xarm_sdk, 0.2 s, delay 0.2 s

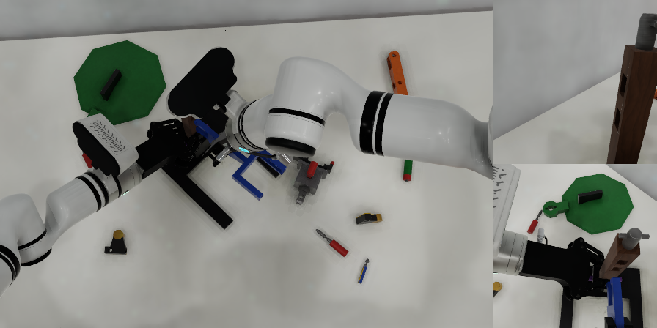R 413 8 172, 25 25 -94, 70 -72 0, 8. L 471 54 79, 56 -66 -49, -76 -65 0, 20. Camera 111 -3 1038, 29 -3 -96, -9 -100 0
right.set_servo_cartesian([412.7, 7.6, 172.3, -179.7, -20.4, 44.2])
right.set_gripper_position(108)
left.set_servo_cartesian([470.8, 54.0, 78.7, 179.9, -60.6, -49.5])
left.set_gripper_position(273)

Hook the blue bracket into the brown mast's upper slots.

right.set_servo_cartesian([423.2, 9.8, 179.4, -180.6, -20.0, 40.8])
right.set_gripper_position(0)
left.set_servo_cartesian([470.9, 53.9, 78.7, 179.9, -60.6, -49.4])
left.set_gripper_position(0)
